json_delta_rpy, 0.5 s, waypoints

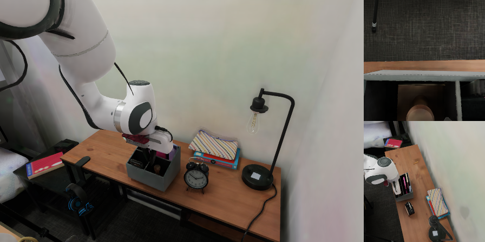R 478 -46 101, 4 1 -100, 6 100 1, 4. Camera -27 -389 643, 80 32 -51, 37 -93 -1

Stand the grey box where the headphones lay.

{"arm": {"position": {"x": 7.5, "y": -3.6, "z": -9.3}, "rotation": {"roll": -0.5, "pitch": -2.0, "yaw": 1.5}, "grip": 0.00}}
